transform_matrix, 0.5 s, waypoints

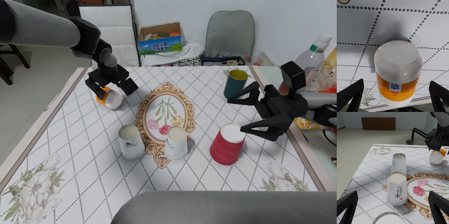R 332 -101 172, -7 99 -14, 100 7 0, 89. L 535 277 75, 16 23 -96, -84 54 -1, 84. Base. Camera 62 61 452, 70 1 -72, 1 -100 0
right matrix: -0.007 0.998 -0.066 0.332 0.137 0.067 0.988 -0.101 0.991 -0.002 -0.137 0.172; gripper: 0.089
left matrix: -0.515 -0.842 0.159 0.535 -0.809 0.539 0.234 0.277 -0.282 -0.008 -0.959 0.075; gripper: 0.084
base: 0.000 0.000 0.000

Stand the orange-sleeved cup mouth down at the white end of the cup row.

right matrix: -0.009 0.998 -0.065 0.332 0.138 0.066 0.988 -0.101 0.990 -0.001 -0.138 0.172; gripper: 0.090
left matrix: -0.515 -0.843 0.155 0.539 -0.811 0.537 0.232 0.282 -0.279 -0.006 -0.960 0.037; gripper: 0.078
